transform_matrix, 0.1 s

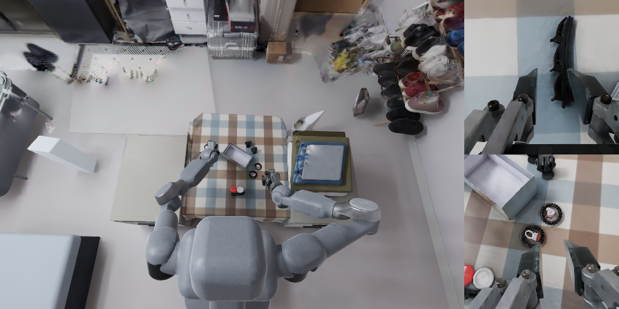R 428 -207 182, 55 15 -82, 26 -97 0, 25. L 634 125 31, 47 -1 -89, -3 -100 -1, 30. Camera 63 1 1528, 34 0 -94, 3 -100 1
right matrix: 0.794 0.255 0.551 0.428 0.208 -0.967 0.149 -0.207 0.571 -0.004 -0.821 0.182; gripper: 0.025
left matrix: 0.885 -0.034 0.465 0.634 -0.033 -0.999 -0.009 0.125 0.465 -0.008 -0.885 0.031; gripper: 0.030

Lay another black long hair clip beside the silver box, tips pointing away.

right matrix: 0.794 0.255 0.552 0.428 0.208 -0.967 0.148 -0.207 0.571 -0.003 -0.821 0.182; gripper: 0.024
left matrix: 0.866 -0.182 0.466 0.617 -0.160 -0.983 -0.087 0.110 0.474 0.001 -0.881 0.051
